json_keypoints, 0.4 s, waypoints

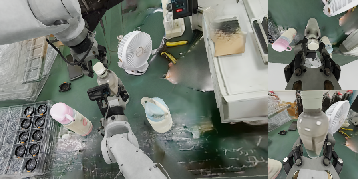R 488 104 127, 94 34 -5, 34 -94 -1, 69. L 482 98 252, 0 -1 -100, 42 -91 1, 38. Camera 147 -205 759, 43 29 -85, 14 -96 -26
{"right": {"points": [375.9, 62.4, 132.9, 473.1, 145.3, 126.7, 503.6, 62.0, 126.3]}, "left": {"points": [481.6, 98.7, 371.5, 493.8, 71.1, 251.8, 469.3, 124.0, 251.3]}}

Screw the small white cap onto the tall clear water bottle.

{"right": {"points": [375.8, 62.3, 132.7, 480.0, 126.1, 126.6, 496.5, 81.1, 126.4]}, "left": {"points": [481.9, 100.5, 357.4, 486.8, 92.1, 237.3, 478.5, 110.3, 237.4]}}
